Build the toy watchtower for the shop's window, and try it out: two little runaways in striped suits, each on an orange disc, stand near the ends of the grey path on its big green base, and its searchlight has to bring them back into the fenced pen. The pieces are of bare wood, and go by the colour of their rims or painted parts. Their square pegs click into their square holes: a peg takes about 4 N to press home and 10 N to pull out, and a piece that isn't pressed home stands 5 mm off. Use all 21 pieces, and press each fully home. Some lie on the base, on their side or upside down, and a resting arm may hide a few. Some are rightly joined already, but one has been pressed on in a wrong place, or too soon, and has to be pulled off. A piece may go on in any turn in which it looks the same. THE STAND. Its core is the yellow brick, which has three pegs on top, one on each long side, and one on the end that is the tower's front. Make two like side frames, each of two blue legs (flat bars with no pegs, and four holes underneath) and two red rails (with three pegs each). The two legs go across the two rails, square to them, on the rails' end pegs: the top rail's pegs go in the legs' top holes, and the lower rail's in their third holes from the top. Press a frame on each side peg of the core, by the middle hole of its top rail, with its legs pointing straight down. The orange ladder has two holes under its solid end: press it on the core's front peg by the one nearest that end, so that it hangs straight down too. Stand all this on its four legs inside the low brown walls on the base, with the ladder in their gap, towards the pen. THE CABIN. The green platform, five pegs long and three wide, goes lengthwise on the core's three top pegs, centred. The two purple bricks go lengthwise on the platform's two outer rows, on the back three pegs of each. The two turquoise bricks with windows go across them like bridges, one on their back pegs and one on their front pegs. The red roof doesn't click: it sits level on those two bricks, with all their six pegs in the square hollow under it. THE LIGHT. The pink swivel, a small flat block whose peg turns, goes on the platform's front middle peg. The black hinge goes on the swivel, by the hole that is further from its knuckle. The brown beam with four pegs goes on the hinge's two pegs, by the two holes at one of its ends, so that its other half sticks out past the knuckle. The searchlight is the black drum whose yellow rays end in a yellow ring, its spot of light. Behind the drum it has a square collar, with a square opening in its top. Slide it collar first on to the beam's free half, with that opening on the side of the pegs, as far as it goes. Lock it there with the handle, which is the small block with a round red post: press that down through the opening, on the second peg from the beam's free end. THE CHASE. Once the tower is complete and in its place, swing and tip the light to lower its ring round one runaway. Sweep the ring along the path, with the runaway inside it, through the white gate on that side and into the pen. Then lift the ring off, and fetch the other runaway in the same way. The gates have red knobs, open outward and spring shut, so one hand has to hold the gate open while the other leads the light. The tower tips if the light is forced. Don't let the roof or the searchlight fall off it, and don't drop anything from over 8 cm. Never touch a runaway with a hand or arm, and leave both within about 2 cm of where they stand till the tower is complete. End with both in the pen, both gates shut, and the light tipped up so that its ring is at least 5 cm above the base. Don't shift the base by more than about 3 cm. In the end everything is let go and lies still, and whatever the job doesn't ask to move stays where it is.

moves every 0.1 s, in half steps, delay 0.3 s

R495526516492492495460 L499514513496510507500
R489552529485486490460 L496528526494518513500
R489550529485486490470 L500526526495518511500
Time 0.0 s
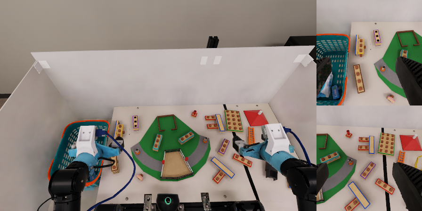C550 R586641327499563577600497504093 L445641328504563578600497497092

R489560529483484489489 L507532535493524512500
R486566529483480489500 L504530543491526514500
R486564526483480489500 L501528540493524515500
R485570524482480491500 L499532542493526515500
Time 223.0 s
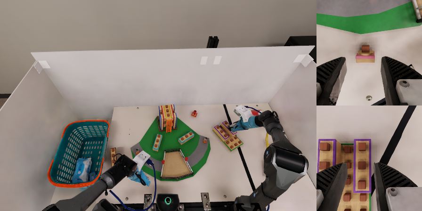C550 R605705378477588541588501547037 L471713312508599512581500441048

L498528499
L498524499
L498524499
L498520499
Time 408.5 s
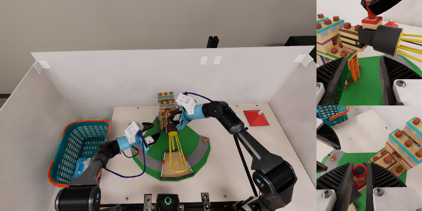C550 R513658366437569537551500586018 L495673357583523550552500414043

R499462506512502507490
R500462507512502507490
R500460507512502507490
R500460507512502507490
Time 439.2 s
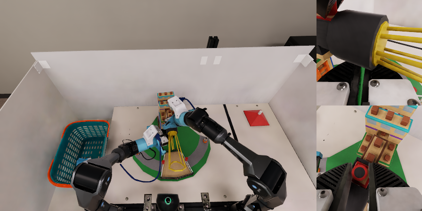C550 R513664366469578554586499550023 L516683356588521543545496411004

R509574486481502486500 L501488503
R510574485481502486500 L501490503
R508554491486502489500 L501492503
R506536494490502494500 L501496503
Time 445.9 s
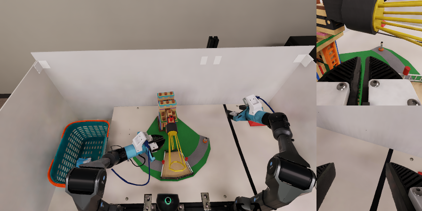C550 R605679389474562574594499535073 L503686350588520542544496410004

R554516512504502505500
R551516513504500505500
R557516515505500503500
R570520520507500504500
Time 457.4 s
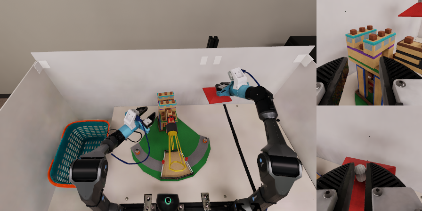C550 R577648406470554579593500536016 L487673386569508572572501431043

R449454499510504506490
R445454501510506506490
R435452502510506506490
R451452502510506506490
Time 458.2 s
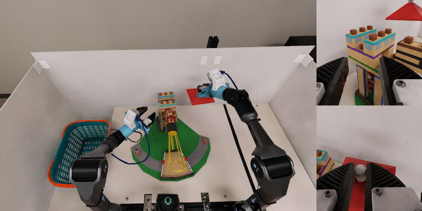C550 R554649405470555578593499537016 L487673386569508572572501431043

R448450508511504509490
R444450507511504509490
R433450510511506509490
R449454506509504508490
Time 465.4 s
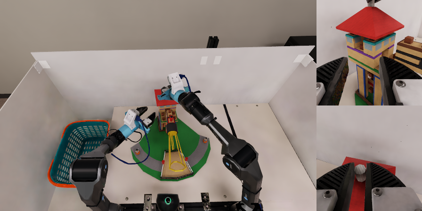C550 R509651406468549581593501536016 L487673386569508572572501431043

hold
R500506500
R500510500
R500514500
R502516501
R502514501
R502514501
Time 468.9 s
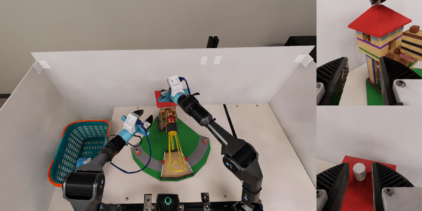C550 R510656406469550581593500536032 L481673381554517582582512443043

R515424450543476510507 L438514437481474538500
R515440443542472508507 L434514432478476536500
R512458458529480506500 L454514450483484523500
R517464447525480506500 L470512465488490516500
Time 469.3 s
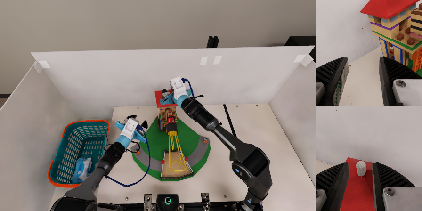C550 R512648401465540585592496540034 L472674372535531588585528456043

R521468428522478507500 L483508475491496511500
R525470423522476507500 L486502477494496510500
R525472419524474508500 L474500467486494510500
R525476414522472509500 L460502458481490512500
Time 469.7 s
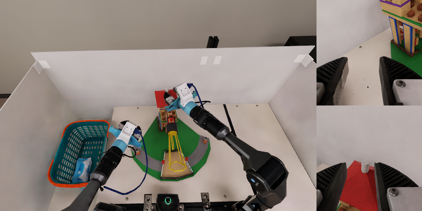C550 R514645393454527585586491550039 L464675365521543588586535462043

R522478419519474507500 L458502457478492512500
R522488419516468508500 L455504451473492509500
R523498415514464509500 L450504445467490508500
R518500431509470508500 L459502456473492505500
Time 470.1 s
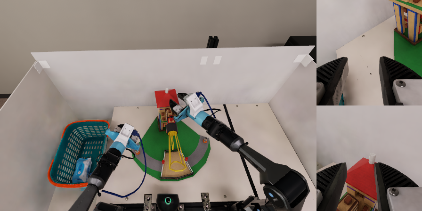C550 R518644381442517580579487560039 L460677360514552584586536463043

R511516438503466507500 L459502453470490502500
R511528445499462506500 L455504448465490499500
R510548450490460505500 L451504446461488494500
R503558457485462505500 L457506447464488494500
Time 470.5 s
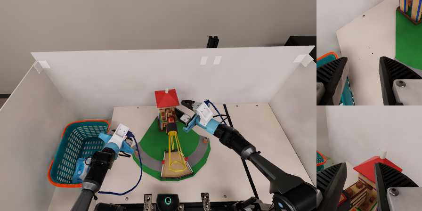C550 R522646371429512569568485572039 L452678353508566575587533462043

R500554469483472504500 L471506460471492494500
R492538479484470507500 L475508465471488489500
R487524487484470507500 L475508468470484488500
R486508491489474507500 L481508474476486490500
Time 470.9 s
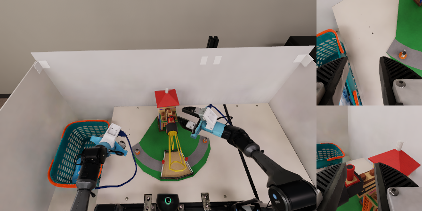C550 R523654365416513553552490585039 L445678345504579561590523464043

R493494493497484505500 L484508476480492490500
R497486493500494504500 L485508479485498490500
R500484496 L487506483488502490500
R501484498 L489504484491506492500
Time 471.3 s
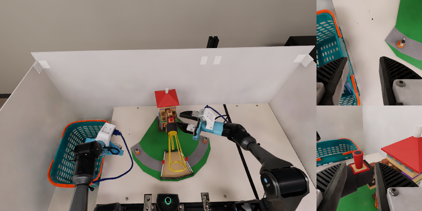C550 R522660363409516539539500592039 L441679340505587550594513469043

R501482498 L491504485491506492500
R501482498 L491504485491506492500
R501484498 L492504486491504492500
R501486498 L496504488493504496500
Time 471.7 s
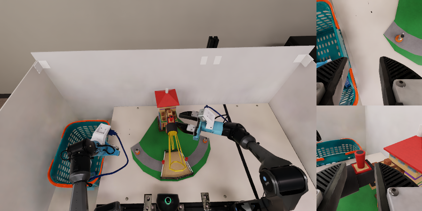C550 R521661363409516537538501593039 L438679338509589544595505470043

R501488498 L500504493495504497500
R500492500 L502504497
R500494500
hold
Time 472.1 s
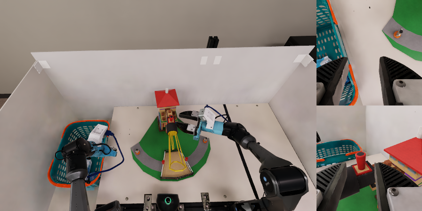C550 R521659362408515537538500593039 L437679336513590541595501469043

hold
hold
hold
hold
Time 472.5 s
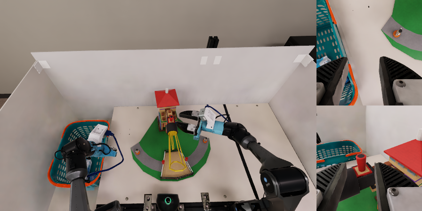C550 R521659362408515537538500593039 L437680336514591540595500468043

hold
R470502510503498499500
R443504519
R449508517
R452516520
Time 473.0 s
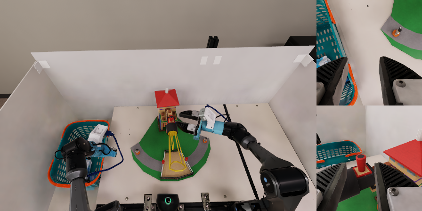C550 R521658362408514538538500593039 L437680336514591540595500468043

R454518521
R468516520
R482514510
R494514506
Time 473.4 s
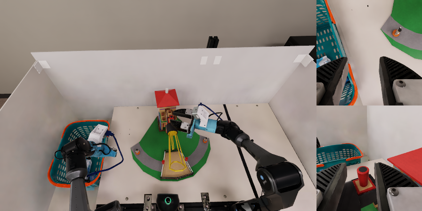C550 R512658365408513537537500593039 L437680336514591540595500468043

R497514505
R497514505499500497495
R497514505499500497495
R498512503499500497495
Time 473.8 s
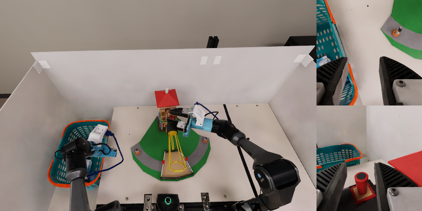C550 R510658366408513537537500593039 L437680336514591540595500468043

R499506502501500498495
R500502500500500500495
R500502500500500500495
R500500500500500500495
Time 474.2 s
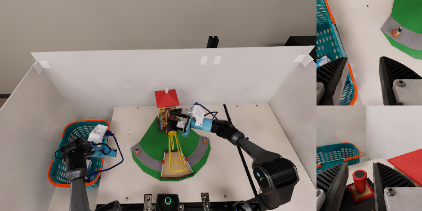C550 R510659367408514537537500593034 L437680336514591540595500468043

R500500500500500500495
R500500500500500500495
R500500500500500500495
R500500500500500500495
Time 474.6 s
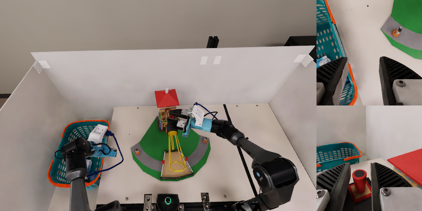C550 R510659367408514537537499593027 L437680336514591540595500468043

R500500500500500500495
R500500500500500500495
R498500499500500500495
R500500500500500500495
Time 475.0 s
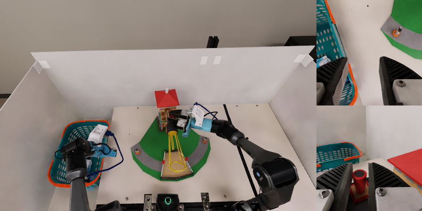C550 R510659367408514537537499593020 L437680336514591540595500468043

R500500500500500500495
R500500500500500500495
R492502497506506499508
R483502494511514497500
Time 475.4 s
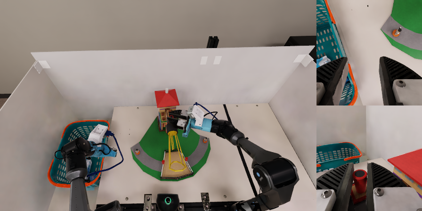C550 R510659367408514537537499593018 L437680336514591540595500468043

R478504493515520495500
R475506494515522495500
R474504496514520492500
R473506497514520492500
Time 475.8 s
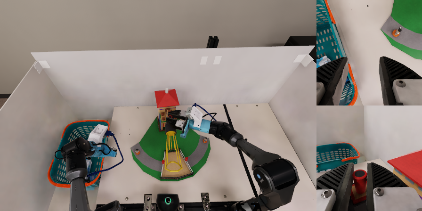C550 R508660366410513541541496591018 L437680336514591540595500468043

R472508499515520491500
R472512499516520489500
R475512503515522488500
R475512506515522488500
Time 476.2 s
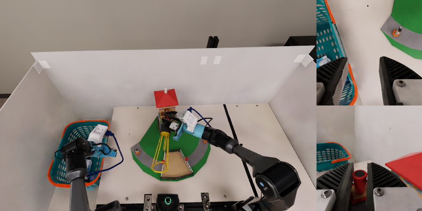C550 R503660366416512553551487585018 L437680336514591540595500468043

R475512510513522487500
R473512514513522487500
R475512517510520488500
R479514518510518488500
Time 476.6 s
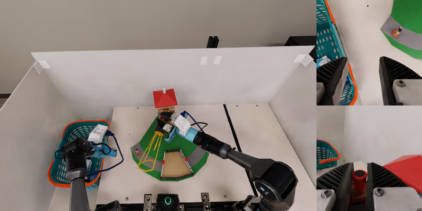C550 R498660367424512564560477576018 L437680336514591540595500468043

R485512517509516489500
R493512512505510492500
R494510513504510493500
R491510514504510493500
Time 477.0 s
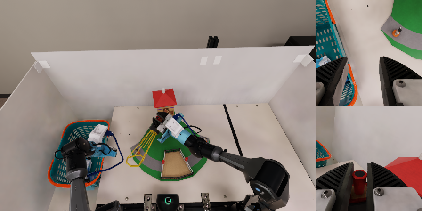C550 R494661369431511572566469568018 L437680336514591540595500468043

R489508514505512492500
R485506512507510493500
R489504507505506496500
R493500503
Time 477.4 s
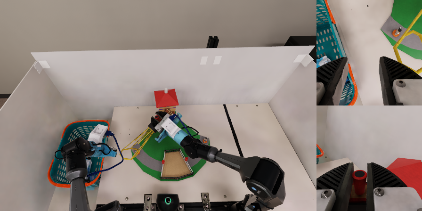C550 R493663371437512576569465563019 L437680336514591540595500468043

hold
hold
hold
R497500498504500498500
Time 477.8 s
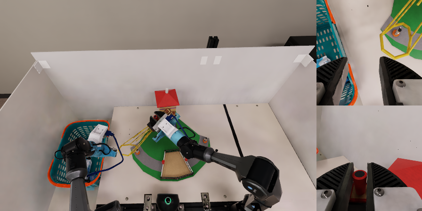C550 R492663372440513579570461560018 L437680336514591540595500468043

R495504497506498494500
R492508495513498487500
R490512494517496480500
R488516493521496473500
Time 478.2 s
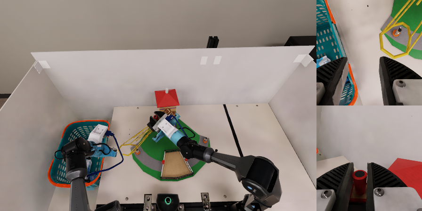C550 R491664372440513579570461560018 L437680336514591540595500468043

R489518491523496472500
R489520491524496470500
R492518490524496473500
R492518490524496473500
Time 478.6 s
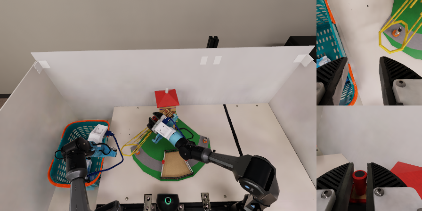C550 R489666372440512579563446556018 L437680336514591540595500468043

R492520490524496473500
R491522492524496470500
R493522493524496470500
R495516492517496480500
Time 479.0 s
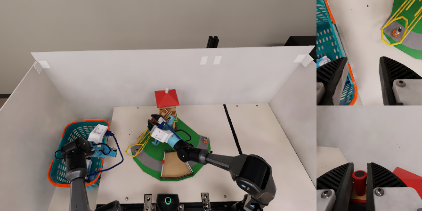C550 R488668371440512579554433551018 L437680336514591540595500468043

R500508493509498489500
R501504494503498495522
R499504494502498497522
R500506496501498498513
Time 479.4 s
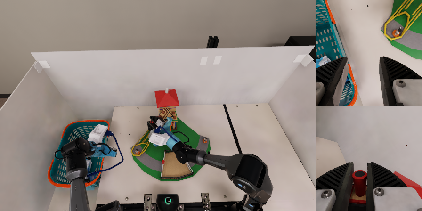C550 R487671370440511579543421544018 L437680336514591540595500468043

R502504497
R502502497
hold
R502496501
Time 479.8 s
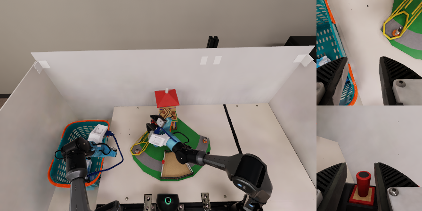C550 R486671370439511579542420544039 L437680336514591540595500468043

R515494488497498501500 L493488474508496510500
R529492473494494501500 L485476448515490517500
R528490475494494501500 L484478447515490517500
R520486479485490498500 L498490440513492520500
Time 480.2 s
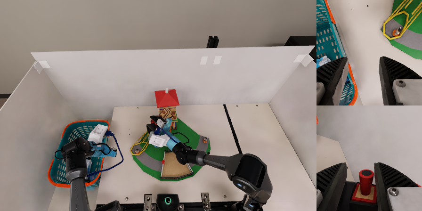C550 R487672369439512578541420544039 L437679335514590540595500468043

R517486485475486494500 L514502429511494521500
R515490488478488493500 L516506441508496517500
R512474489476488490500 L520506461510498514500
R511458486474488486500 L529506476512500510500
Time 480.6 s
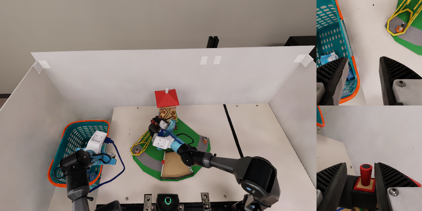C550 R490671365435516575538422550039 L437676327504588548595511471043

R511438486472494480500 L537508486514502509500
R510428488475500472500 L535504496516502508500
R510434492481512469500 L549498512519508503500
R517442499486522470500 L561496519519514500500
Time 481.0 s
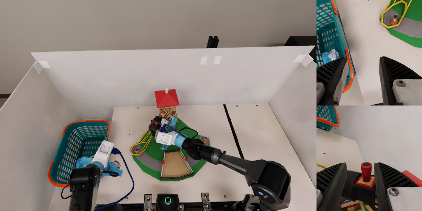C550 R491668362431531566529429564039 L443677319500586551593518470043

R517460499493520477500 L550496517514512500500
R513478501496514488500 L554504522509516496500
R506498501497506493500 L562514529507520493500
R503502502 L570516532508526491500
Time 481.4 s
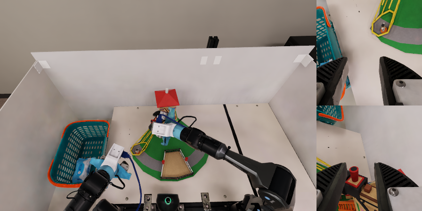C550 R492657361440547565522431569039 L452677320504581559591522464043

L580524534506530487500
L580532534504532486500
L574532532503530488500
L574538525501530487500
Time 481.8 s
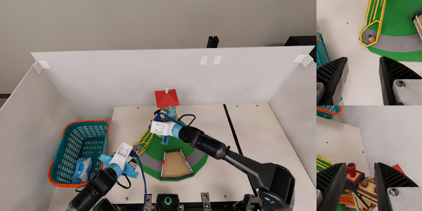C550 R493656361445550567522431570039 L462679324513579560587520456043

L574542521499528487500
L575546519499528487500
L578548511497526489500
L578548507496526491500
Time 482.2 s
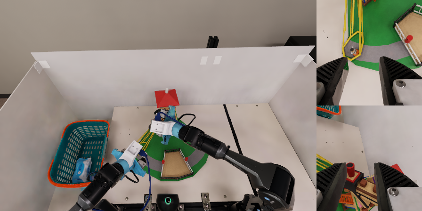C550 R494655361445550567521431569039 L475686328529579555579513440043

L573544504496522491500
L557532500499518494500
L547524496500514496500
L541522495500512496500
